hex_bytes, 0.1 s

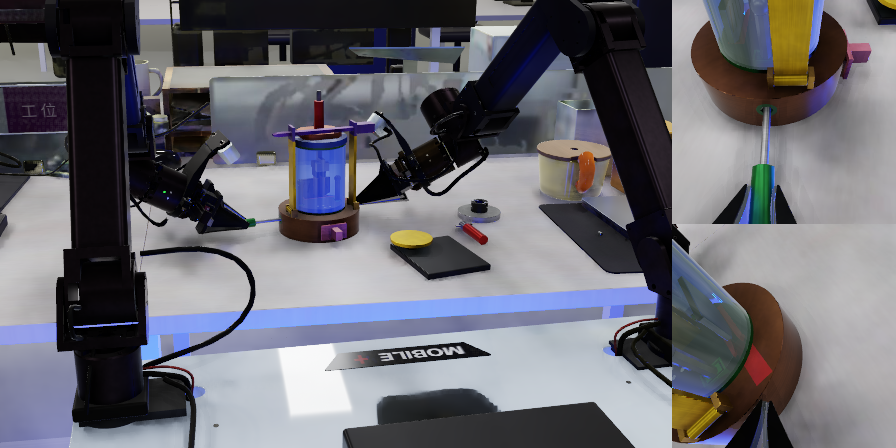R 42 403 1198, -87 50 -1, 24 43 87, 0. L -136 411 1121, 80 51 31, 36 1 -93, 12. Camera 437, 0 35 94, 100 -1 0

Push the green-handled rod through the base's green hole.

800800800800800800FFF81180181D800800800FFF
